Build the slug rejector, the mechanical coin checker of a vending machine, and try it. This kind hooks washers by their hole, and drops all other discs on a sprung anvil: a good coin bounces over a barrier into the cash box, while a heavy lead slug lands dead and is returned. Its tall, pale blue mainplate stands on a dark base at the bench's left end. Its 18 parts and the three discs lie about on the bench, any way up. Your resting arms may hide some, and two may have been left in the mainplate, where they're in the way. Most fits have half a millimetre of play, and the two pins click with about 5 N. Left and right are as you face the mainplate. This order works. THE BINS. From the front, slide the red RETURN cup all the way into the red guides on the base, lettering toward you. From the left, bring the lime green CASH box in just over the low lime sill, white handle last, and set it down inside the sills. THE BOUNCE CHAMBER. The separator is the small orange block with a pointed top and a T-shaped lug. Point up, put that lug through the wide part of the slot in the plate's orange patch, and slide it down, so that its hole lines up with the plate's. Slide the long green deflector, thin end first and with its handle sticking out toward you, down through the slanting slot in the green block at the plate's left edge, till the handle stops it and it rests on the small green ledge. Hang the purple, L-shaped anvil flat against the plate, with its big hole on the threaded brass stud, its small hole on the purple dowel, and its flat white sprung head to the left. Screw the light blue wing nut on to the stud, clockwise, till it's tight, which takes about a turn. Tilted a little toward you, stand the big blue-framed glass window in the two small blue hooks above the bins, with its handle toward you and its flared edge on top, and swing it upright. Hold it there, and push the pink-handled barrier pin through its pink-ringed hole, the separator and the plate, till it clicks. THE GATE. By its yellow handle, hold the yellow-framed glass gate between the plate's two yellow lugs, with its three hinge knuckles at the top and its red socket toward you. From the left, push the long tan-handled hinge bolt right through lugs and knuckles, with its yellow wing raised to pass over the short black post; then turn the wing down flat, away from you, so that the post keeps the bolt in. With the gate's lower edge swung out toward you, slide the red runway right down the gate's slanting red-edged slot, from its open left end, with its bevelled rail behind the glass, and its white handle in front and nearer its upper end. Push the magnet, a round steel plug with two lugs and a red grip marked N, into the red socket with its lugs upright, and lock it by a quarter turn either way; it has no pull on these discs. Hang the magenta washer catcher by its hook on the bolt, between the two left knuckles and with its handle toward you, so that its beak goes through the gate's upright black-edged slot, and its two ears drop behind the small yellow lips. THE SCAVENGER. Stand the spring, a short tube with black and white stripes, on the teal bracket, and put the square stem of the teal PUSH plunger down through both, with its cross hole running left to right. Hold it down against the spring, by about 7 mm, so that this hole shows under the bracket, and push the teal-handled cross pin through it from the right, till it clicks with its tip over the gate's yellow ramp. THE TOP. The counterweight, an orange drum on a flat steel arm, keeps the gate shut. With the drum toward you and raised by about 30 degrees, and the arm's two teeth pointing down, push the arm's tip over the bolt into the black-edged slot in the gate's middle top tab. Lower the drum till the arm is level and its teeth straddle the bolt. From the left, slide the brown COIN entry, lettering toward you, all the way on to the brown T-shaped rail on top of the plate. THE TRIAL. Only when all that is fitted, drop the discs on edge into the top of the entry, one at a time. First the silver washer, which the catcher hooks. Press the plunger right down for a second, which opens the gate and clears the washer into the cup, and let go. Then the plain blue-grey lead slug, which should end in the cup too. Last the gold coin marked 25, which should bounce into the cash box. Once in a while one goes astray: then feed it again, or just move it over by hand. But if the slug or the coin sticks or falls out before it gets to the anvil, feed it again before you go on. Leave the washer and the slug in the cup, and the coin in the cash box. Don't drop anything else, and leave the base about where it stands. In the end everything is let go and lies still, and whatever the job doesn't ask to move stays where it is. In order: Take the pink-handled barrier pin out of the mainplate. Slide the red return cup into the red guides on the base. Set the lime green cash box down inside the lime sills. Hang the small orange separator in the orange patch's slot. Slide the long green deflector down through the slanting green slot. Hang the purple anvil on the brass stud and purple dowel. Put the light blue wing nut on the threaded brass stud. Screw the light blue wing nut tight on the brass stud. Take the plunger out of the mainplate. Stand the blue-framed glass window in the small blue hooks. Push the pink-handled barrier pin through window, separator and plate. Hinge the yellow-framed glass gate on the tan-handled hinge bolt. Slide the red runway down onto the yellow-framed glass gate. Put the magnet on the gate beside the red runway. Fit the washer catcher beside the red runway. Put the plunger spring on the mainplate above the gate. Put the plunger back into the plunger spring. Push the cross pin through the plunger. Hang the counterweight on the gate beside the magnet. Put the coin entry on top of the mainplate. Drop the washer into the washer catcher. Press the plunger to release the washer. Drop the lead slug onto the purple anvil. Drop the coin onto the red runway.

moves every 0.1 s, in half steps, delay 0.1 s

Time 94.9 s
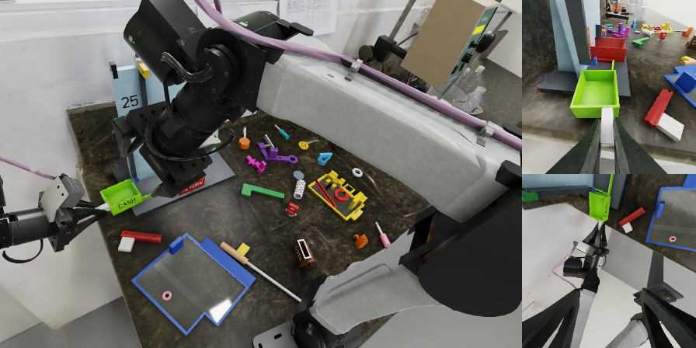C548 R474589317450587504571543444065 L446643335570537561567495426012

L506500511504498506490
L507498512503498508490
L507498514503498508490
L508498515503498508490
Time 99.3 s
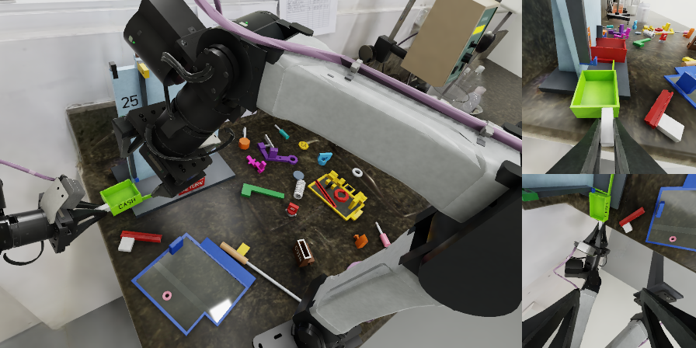C548 R474589317450587504571543444065 L446644334570536562567496426012

L480486510501500507490
L481486513499498506490
L486486516502498505490
L492488516504498506490
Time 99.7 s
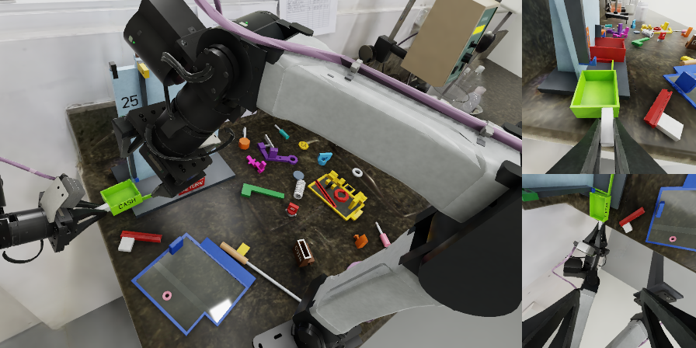C548 R474589317450587504571543444065 L446643335571537560566495425012

L494488517504496506490
L493490519504496506490
L493492519504496506490
L492494521504496506490
L493496519504496506490
L493500519503496508490
L496500518504496506490
L497502516504496506490
L500502513504496506490
L503502512503496508490
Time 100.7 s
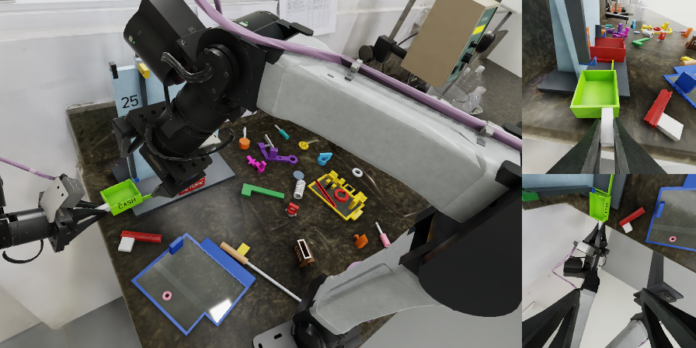C548 R474589317450587504571543444065 L446643334570537561567495426012

L503500512503496508490
L505498513503498508490
L507498514503498508490
L506498516503498508490
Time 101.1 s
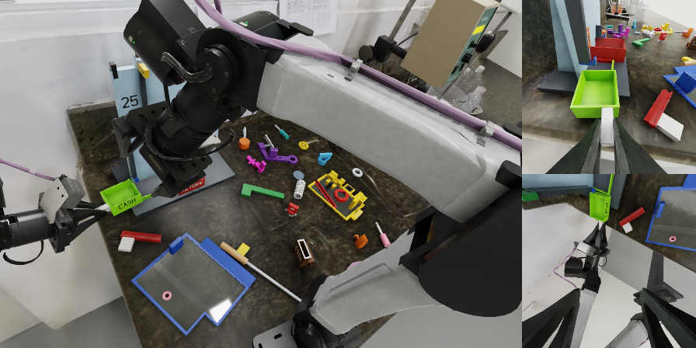C548 R474589317450587504571543444065 L446643334570536561567495426012

L506498516503498508490
L506498516503498508490
L506498516503498508490
L506498516503498508490
